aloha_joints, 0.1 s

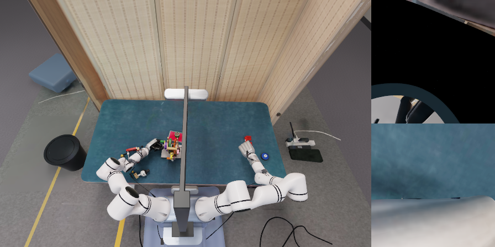R joints 9 -63 27 -97 -74 36 -58, 374 -427 106, 5 -4 -100, 92 40 3, 29, tips -25 95 122, -43 118 146, -35 73 84, -48 74 69, -61 80 56. L joints -48 -97 2 -49 93 46 -93, 440 121 86, 2 -97 26, 94 -7 -33, 0, tips 21 96 103, 51 106 132, 44 73 82, 57 75 69, 70 80 55. Camera -156 -2 1303, 54 -1 -84, -1 -100 1
[-0.838, -1.695, 0.043, -0.858, 1.625, 0.804, -1.624, 0.00, 0.021, 0.096, 0.103, 0.051, 0.106, 0.132, 0.044, 0.073, 0.082, 0.057, 0.075, 0.069, 0.070, 0.080, 0.055, 0.157, -1.094, 0.466, -1.684, -1.286, 0.622, -1.008, 0.28, -0.025, 0.095, 0.122, -0.043, 0.118, 0.146, -0.035, 0.073, 0.084, -0.048, 0.074, 0.069, -0.061, 0.080, 0.056]

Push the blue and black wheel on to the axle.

[-0.838, -1.695, 0.043, -0.858, 1.625, 0.804, -1.624, 0.00, 0.021, 0.096, 0.103, 0.051, 0.105, 0.132, 0.044, 0.073, 0.082, 0.057, 0.075, 0.069, 0.070, 0.080, 0.055, 0.155, -1.119, 0.472, -1.587, -1.304, 0.612, -0.929, 0.33, -0.025, 0.095, 0.122, -0.043, 0.118, 0.146, -0.035, 0.073, 0.084, -0.048, 0.074, 0.069, -0.061, 0.080, 0.056]
